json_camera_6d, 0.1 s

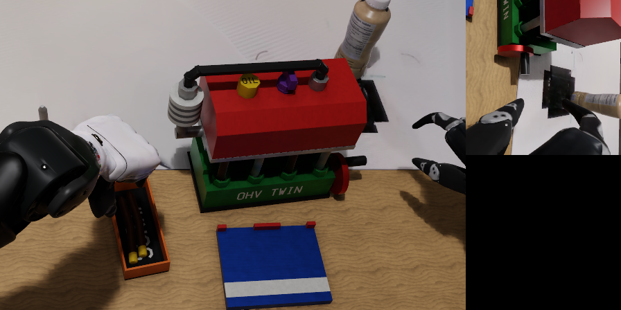R 265 -17 848, -59 -8 81, -5 -99 -13, 42, tips -1 86 173, -2 145 179, -14 100 120, -32 100 119, -50 103 119. L -130 49 709, -16 60 79, 52 -63 58, 45, tips -1 92 167, -6 151 175, 7 102 116, 26 106 115, 44 111 111. Camera 759, 16 -60 -78
{"right": {"position": [0.265, -0.017, 0.848], "rotation": [-0.809, 0.117, -0.577, -0.047, -0.990, -0.134], "gripper": 0.042, "thumb": [-0.001, 0.086, 0.173], "index": [-0.002, 0.145, 0.179], "middle": [-0.014, 0.100, 0.120], "ring": [-0.032, 0.100, 0.119], "little": [-0.050, 0.103, 0.119]}, "left": {"position": [-0.130, 0.049, 0.709], "rotation": [-0.840, -0.500, 0.210, 0.519, -0.628, 0.581], "gripper": 0.045, "thumb": [-0.001, 0.092, 0.167], "index": [-0.006, 0.151, 0.175], "middle": [0.007, 0.102, 0.116], "ring": [0.026, 0.106, 0.115], "little": [0.044, 0.111, 0.111]}}

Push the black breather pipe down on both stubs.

{"done": true}
